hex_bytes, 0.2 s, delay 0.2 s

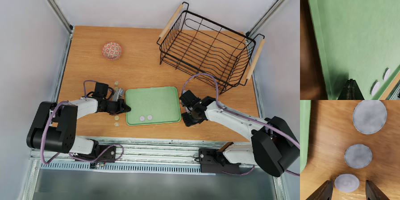R 220 808 151, 2 100 -3, 94 -1 33, 36. L -102 809 211, 74 68 5, 67 -74 3, 0. Camera 823, 1 95 31, 100 -1 0

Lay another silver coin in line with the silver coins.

90E5F07B27F581370886E800800800800800800FFF
